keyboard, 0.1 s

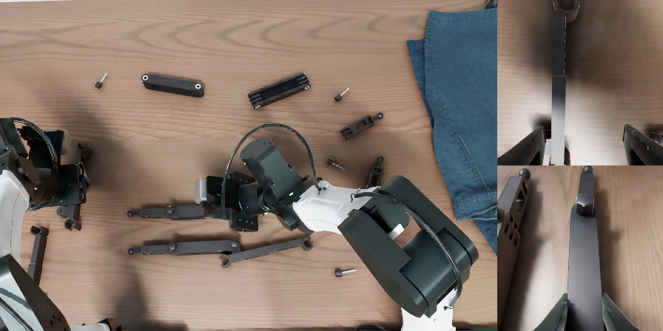R -93 879 226, -81 59 -4, -5 0 100, 19. L -339 825 258, 7 95 29, 99 -9 5, 52. Camera 907, -2 94 34, 100 2 0

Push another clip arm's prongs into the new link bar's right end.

R> x8 L> a1 f1 w1 j1
